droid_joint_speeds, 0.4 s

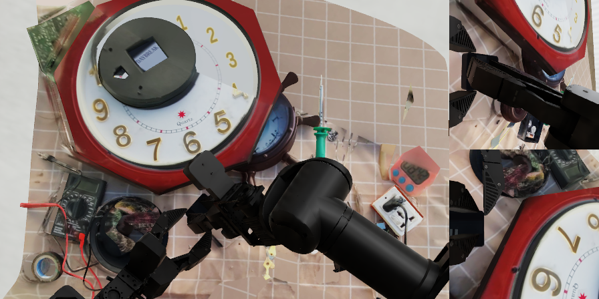R joints -17 -18 57 -94 -48 63 -10, 249 76 31, 2 43 -90, 75 -60 -27, 32. L joints 32 31 -26 -100 7 5 -1, 225 90 22, 60 -45 -67, -59 -80 0, 55. Camera 183 28 1115, 17 1 -98, 5 -100 0

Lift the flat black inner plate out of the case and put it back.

[0.09, -0.02, -0.04, -0.26, -0.01, 0.17, -0.35, 0.71, 0.00, 0.00, 0.00, 0.00, 0.00, 0.00, 0.00, 0.59]
